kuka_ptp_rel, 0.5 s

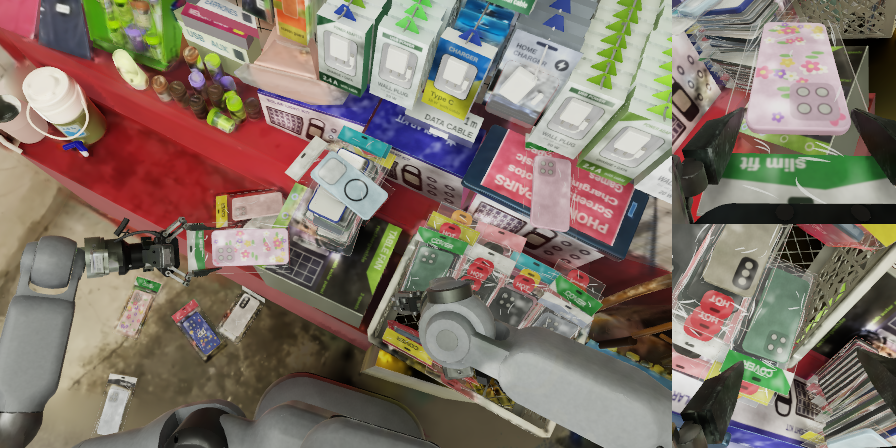R joints -96 -55 94 128 5 31 -65, 351 -59 504, 37 4 -93, -45 88 -14, 88. L joints 124 -29 -95 -104 -48 -17 75, 319 375 446, 46 -77 -44, -88 -31 -37, 82. Camera 137 60 1392, 31 9 -95, 29 -96 0

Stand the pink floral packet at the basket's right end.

R: PTP_REL {A1 0.25, A2 -0.51, A3 0.72, A4 -0.32, A5 0.04, A6 1.20, A7 0.12}
R: GRIP(88.2)
L: PTP_REL {A1 3.20, A2 7.32, A3 -6.20, A4 -7.79, A5 1.59, A6 2.85, A7 -1.34}
L: GRIP(40.0)
